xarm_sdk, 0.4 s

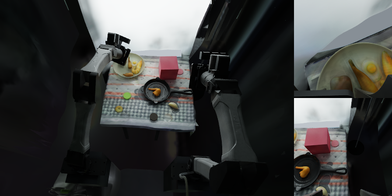R 338 -252 223, 74 -1 -68, 0 -100 0, 73. L 610 154 30, 62 -21 -76, -39 -92 -6, 55. Camera -102 -26 849, 49 1 -87, 5 -100 2
right.set_servo_cartesian([338.1, -251.9, 223.1, 179.7, -47.5, 0.0])
right.set_gripper_position(835)
left.set_servo_cartesian([609.6, 154.5, 30.0, -175.2, -40.5, -26.3])
left.set_gripper_position(635)

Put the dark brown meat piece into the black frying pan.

right.set_servo_cartesian([338.1, -251.9, 223.0, 179.7, -47.5, 0.0])
right.set_gripper_position(842)
left.set_servo_cartesian([608.9, 153.8, 25.9, -175.3, -40.1, -26.1])
left.set_gripper_position(643)
